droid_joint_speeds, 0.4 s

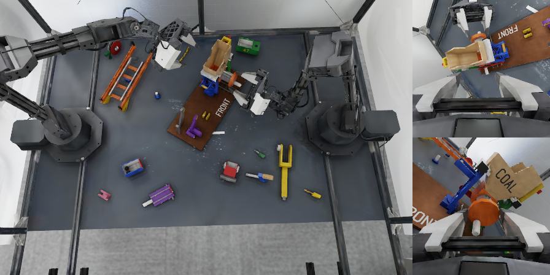R joints -18 29 62 16 -92 -47, 166 -115 90, 53 85 -1, 58 -36 73, 55. L joints 31 -3 18 -27 40 104, 187 41 228, 4 -67 -74, -55 61 -58, 61. Camera -319 -13 968, 30 1 -95, -2 -100 -1

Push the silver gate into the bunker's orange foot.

[-0.03, 0.00, -0.07, -0.03, 0.06, -0.02, 0.77, 0.00, 0.00, 0.00, 0.00, 0.00, 0.00, 0.00]
